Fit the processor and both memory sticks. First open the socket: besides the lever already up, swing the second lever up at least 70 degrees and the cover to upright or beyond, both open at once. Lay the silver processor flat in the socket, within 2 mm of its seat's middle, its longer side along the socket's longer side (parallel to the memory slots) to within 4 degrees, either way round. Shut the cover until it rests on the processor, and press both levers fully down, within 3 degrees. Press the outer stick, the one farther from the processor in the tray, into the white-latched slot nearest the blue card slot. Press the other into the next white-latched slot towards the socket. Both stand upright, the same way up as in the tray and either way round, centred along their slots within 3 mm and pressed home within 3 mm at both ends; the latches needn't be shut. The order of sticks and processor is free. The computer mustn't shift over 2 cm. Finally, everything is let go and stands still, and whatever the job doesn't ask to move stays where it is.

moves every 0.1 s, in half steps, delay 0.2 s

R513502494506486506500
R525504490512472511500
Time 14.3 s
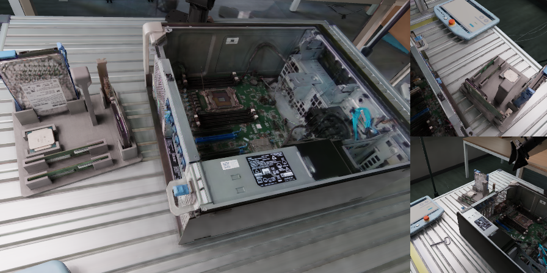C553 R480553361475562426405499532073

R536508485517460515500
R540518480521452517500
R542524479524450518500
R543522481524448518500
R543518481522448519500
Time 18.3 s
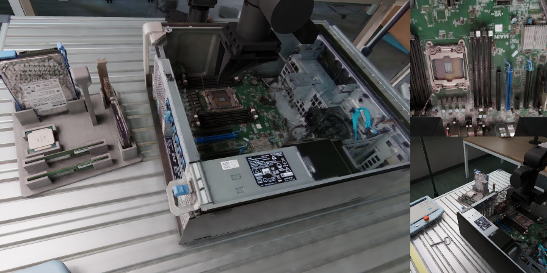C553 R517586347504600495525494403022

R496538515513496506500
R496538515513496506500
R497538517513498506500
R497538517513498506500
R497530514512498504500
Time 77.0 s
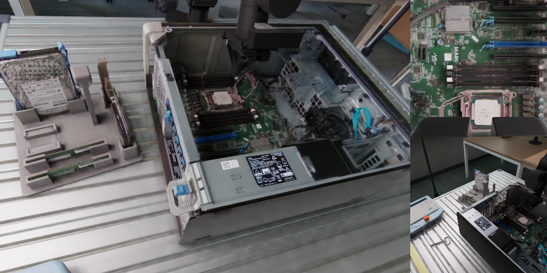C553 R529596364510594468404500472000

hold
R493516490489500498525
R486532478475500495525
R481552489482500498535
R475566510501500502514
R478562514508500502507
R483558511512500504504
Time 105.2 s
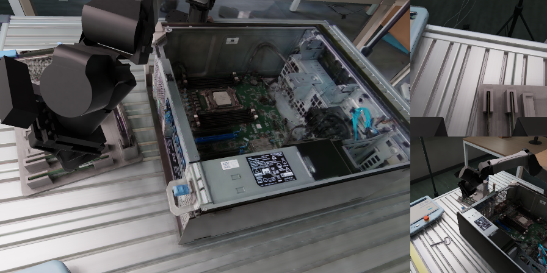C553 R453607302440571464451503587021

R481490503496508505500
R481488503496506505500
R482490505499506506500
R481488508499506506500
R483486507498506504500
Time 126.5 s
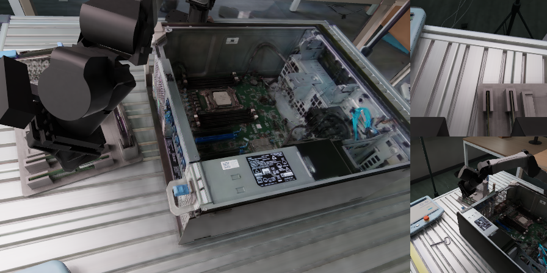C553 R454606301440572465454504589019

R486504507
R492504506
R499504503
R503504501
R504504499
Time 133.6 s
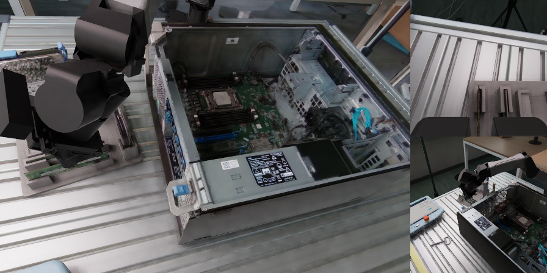C553 R452610303440573468454501589000

R501436504491500504500
R502462506
R502478506
R502478506
R502476506
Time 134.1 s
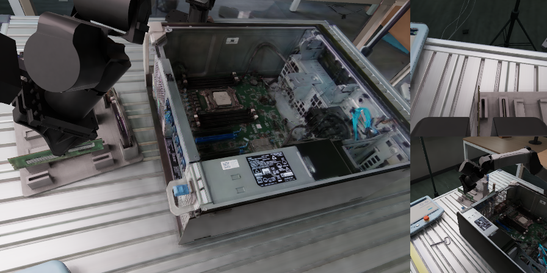C553 R451599302439570464454506589000

R501478504
R502480506
R501486504
R501496504
R501504502
R499508503
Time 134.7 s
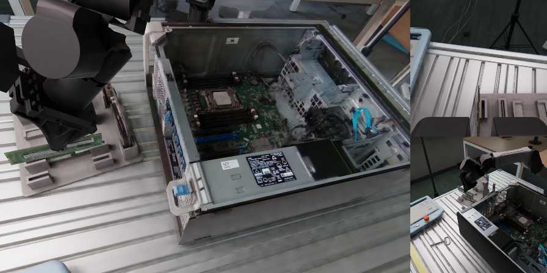C553 R451595303438569462454507589000

R501506502
R501506502
R500506500
hold
hold
R502504499
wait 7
R499458498491502504500
R499412498480502506500
R505368504472504509500
R511328505465504512500
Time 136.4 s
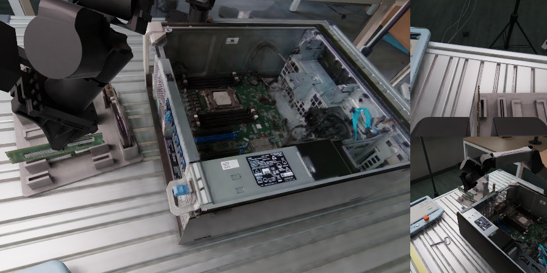C553 R452595303438569463454506589000

R508356502471504510500
R525370512474506508500
R542388523481506503500
R558408533487506499500
R567412535486506497500
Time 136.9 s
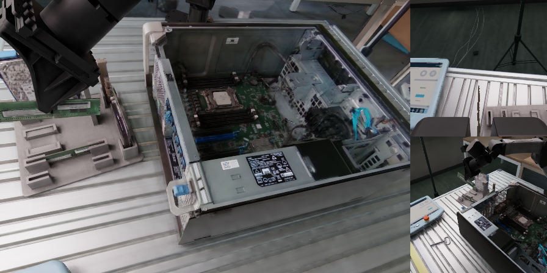C553 R454572305433559455455516588000

R567418535486508497500
R542440527489508498500
R544462526492510496500
R553474529496510493500
R567470535496510493500
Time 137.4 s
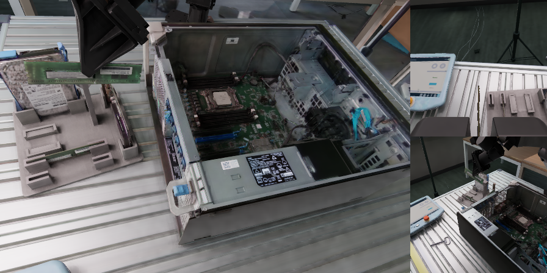C553 R468561312434560455456517588000

R555460521489508495500
R554458519488508496500
R556466525489510495500
R563470530489512495500
R553466518487510494500
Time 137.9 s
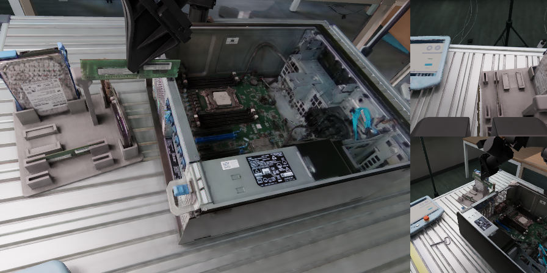C553 R481562319435565461458512590000

R556470518487510494500
R556474523488510493500
R564476527488512493500
R553472515484510494500
R557470513481510493500
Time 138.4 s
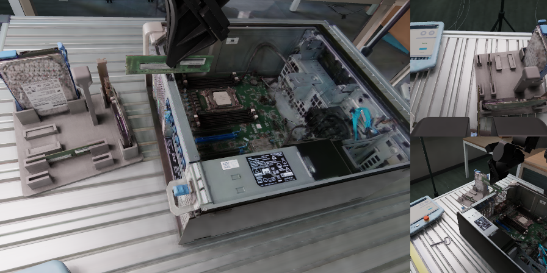C553 R494563325435568467462508592000

R559472520481510493500
R565476529481512493500
R552478520483508492500
R552496523484510491500
R552514528489512491500
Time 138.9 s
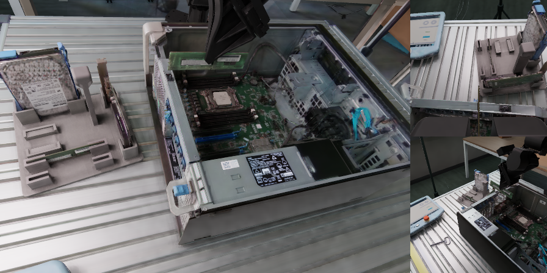C553 R508563330436568466463512592000

R558524533490512492500
R549514523490510492500
R537526519493508493500
R529540519498510494500
R531558520501508494500
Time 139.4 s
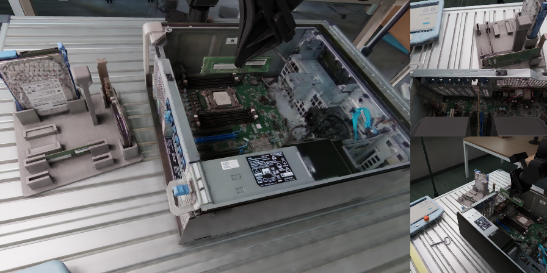C553 R520567336437570466466515593000

R528544513500506493500
R522552512501506494500
R514560507504506495500
R514578510507506496500
R514560507507504496500
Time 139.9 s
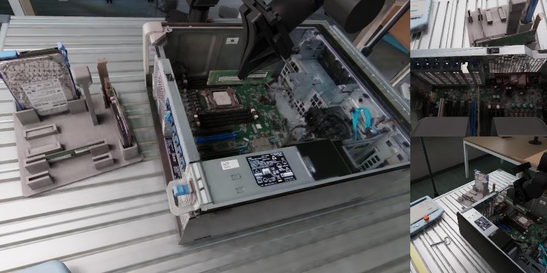C553 R524578340436571470469512594000

R516566509507504496500
R513572506504504495500
R513582508507504496500
R511574509508504497500
R512560507507502496500
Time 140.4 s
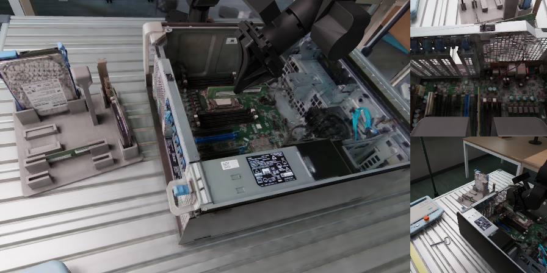C553 R526589341436571473471510595000

R509558503508502497500
R507556503512502499500
R507552503512502499500
R507550500511502498500
R507544500511502498500
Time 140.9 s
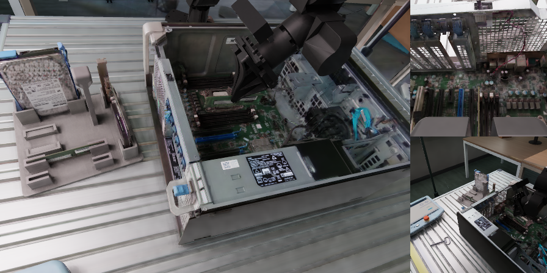C553 R526596342435572475471507595000

R507544500511502498500
R508544497509502499500
R508536497508502497500
R507528496505502497500
R507522496
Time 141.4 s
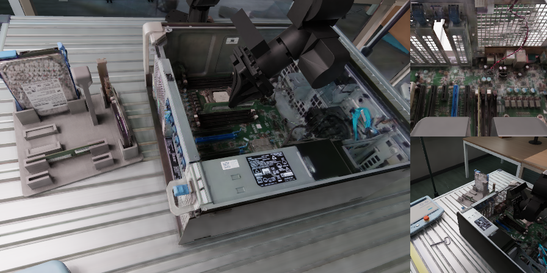C553 R526601343435572478471503596000

R507520496
R507520496
R507520496
R506516494
R504508492
R504500492
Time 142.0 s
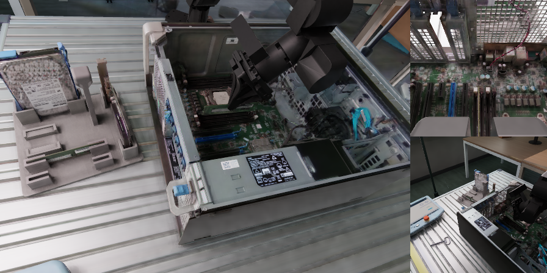C553 R527603343435573480471500596000

R503496493
R501496494
R501496497
hold
hold
